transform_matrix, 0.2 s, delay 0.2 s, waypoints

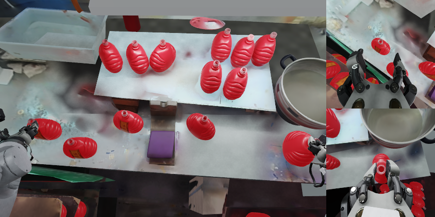R 436 -486 226, 72 -13 -68, -19 -98 -1, 24. L 462 527 237, 63 39 -67, 53 -85 0, 79. Camera 245 39 923, 40 0 -92, 1 -100 0
right matrix: 0.664 -0.190 0.723 0.436 -0.136 -0.982 -0.133 -0.486 0.735 -0.010 -0.678 0.226; gripper: 0.024
left matrix: 0.571 0.528 0.628 0.462 0.352 -0.849 0.395 0.527 0.742 -0.005 -0.671 0.237; gripper: 0.079

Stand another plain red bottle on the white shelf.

right matrix: 0.661 -0.180 0.728 0.453 -0.129 -0.984 -0.125 -0.463 0.739 -0.012 -0.674 0.263; gripper: 0.000
left matrix: 0.570 0.528 0.630 0.461 0.359 -0.849 0.387 0.527 0.739 0.006 -0.673 0.238; gripper: 0.080
